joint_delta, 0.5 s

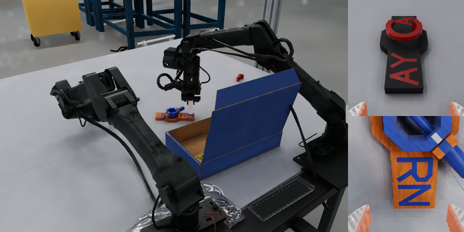R joints 32 145 131 -76 -2 -23, 417 -35 50, -2 2 -100, 81 -59 -3, 60. L joints 11 158 126 -25 62 53, 601 217 38, 36 -84 -40, -92 -40 1, 63. Camera -404 589 625, 71 -48 -51, -56 -83 0

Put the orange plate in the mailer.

R498489498495517493501 L500501500502484500499
